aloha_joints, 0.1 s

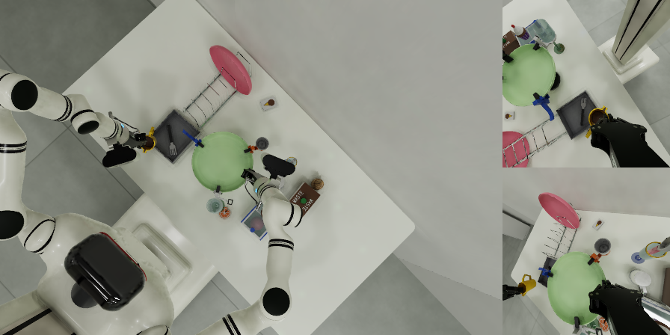R joints 68 86 27 51 116 -50 -177, 432 -66 122, 10 42 -90, 36 -86 -36, 4. L joints -83 -56 33 -107 39 -6 107, 256 254 114, 5 -17 -98, -85 51 -13, 5. Camera 368 -105 1354, 6 4 -100, 68 -73 1
[-1.451, -0.975, 0.574, -1.870, 0.689, -0.096, 1.860, 0.07, 1.193, 1.495, 0.469, 0.888, 2.018, -0.874, -3.096, 0.05]

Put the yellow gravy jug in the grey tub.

[-1.419, -1.024, 0.417, -1.703, 0.587, -0.386, 1.805, 0.00, 1.193, 1.495, 0.469, 0.888, 2.018, -0.874, -3.096, 0.00]
